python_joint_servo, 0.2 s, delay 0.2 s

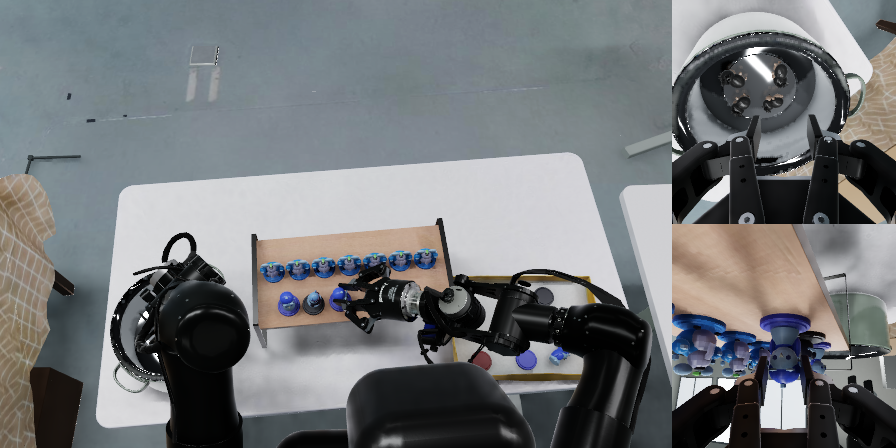R joints 78 -22 -8 91 85 -10 -2, 384 63 192, 27 77 -58, -95 32 -2, 31. L joints -130 7 100 -98 138 25 -18, 304 384 200, -1 29 -96, -76 63 19, 44. Camera 10 48 1278, 44 3 -90, 1 -100 -2
right.servo_j([1.359, -0.392, -0.142, 1.588, 1.480, -0.182, -0.030])
right.gripper.move(0.031)
left.servo_j([-2.262, 0.116, 1.743, -1.716, 2.411, 0.444, -0.308])
left.gripper.move(0.044)

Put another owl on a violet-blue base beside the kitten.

right.servo_j([1.357, -0.390, -0.143, 1.583, 1.474, -0.180, -0.041])
right.gripper.move(0.043)
left.gripper.move(0.045)
